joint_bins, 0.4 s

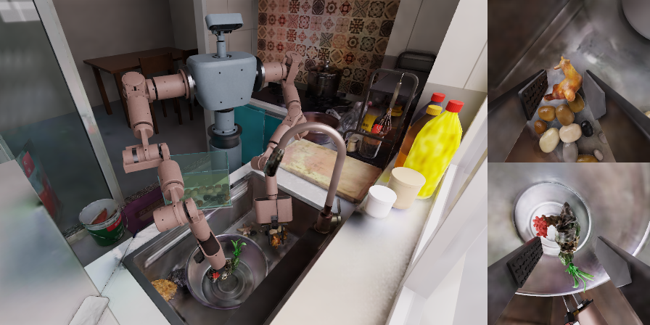R joints -29 84 94 -22 9 91 78, 583 -302 -85, -10 19 -98, -99 -9 8, 70. L joints 19 113 35 -38 -70 45 -53, 566 -31 -151, 45 -13 -88, -48 -87 -12, 45. Camera 1101 -463 706, -73 38 -56, 46 89 0

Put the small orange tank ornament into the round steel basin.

128 128 129 128 127 128 128 218 127 129 127 129 126 129 131 122
